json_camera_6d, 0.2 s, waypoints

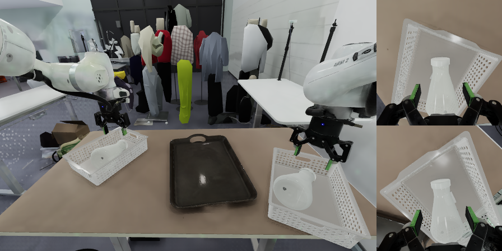R 404 118 543, 1 90 44, 59 35 -72, 82. L -332 41 755, 3 90 44, 99 5 -16, 81. Camera 487, -4 -88 -47
{"right": {"position": [0.404, 0.118, 0.543], "rotation": [0.805, -0.270, 0.529, 0.594, 0.353, -0.723], "gripper": 0.082}, "left": {"position": [-0.332, 0.041, 0.755], "rotation": [0.169, -0.433, 0.885, 0.985, 0.049, -0.164], "gripper": 0.081}}

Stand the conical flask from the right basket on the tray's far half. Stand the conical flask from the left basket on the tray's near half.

{"right": {"position": [0.407, 0.156, 0.565], "rotation": [0.770, -0.133, 0.624, 0.626, 0.350, -0.697], "gripper": 0.082}, "left": {"position": [-0.331, 0.077, 0.778], "rotation": [0.171, -0.279, 0.945, 0.985, 0.047, -0.165], "gripper": 0.081}}
